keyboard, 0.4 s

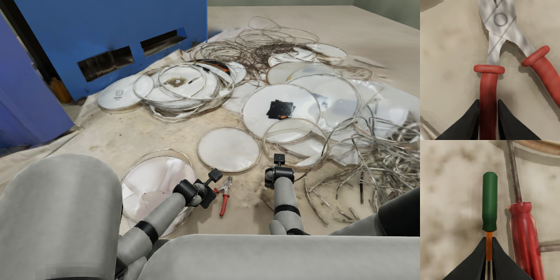R 294 730 458, 22 86 46, 97 -12 -22, 6. L 0 731 391, 37 86 35, 68 0 -73, 17. Base. Camera 748, 0 71 70, 100 0 0

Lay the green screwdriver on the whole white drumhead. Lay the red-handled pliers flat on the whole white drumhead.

R> a8 r22 w4 i1 q3 j2 x6 L> a4 r22 w1 j1 x17
